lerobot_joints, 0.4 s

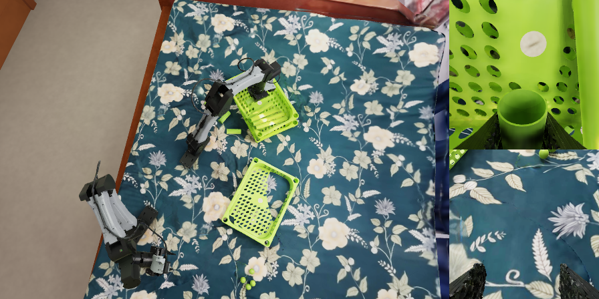R joints -31 45 32 -42 -39 -45, 232 -245 158, 72 31 -63, 42 -90 4, 55. L joints 71 123 111 -81 0 8, 125 611 124, -2 -5 -100, 89 -45 0, 26. Camera 334 4 1265, -16 24 -96, 84 55 0
{"right_j1.pos": -31.3, "right_j2.pos": 44.9, "right_j3.pos": 32.5, "right_j4.pos": -41.9, "right_j5.pos": -39.5, "right_j6.pos": -45.0, "right_grip.pos": 58, "left_j1.pos": 71.4, "left_j2.pos": 122.6, "left_j3.pos": 111.3, "left_j4.pos": -81.4, "left_j5.pos": 0.2, "left_j6.pos": 8.0, "left_grip.pos": 28}

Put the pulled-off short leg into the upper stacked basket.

{"right_j1.pos": -31.9, "right_j2.pos": 45.4, "right_j3.pos": 32.2, "right_j4.pos": -42.9, "right_j5.pos": -39.9, "right_j6.pos": -45.3, "right_grip.pos": 59, "left_j1.pos": 71.7, "left_j2.pos": 124.3, "left_j3.pos": 107.9, "left_j4.pos": -76.1, "left_j5.pos": 0.1, "left_j6.pos": 8.9, "left_grip.pos": 0}
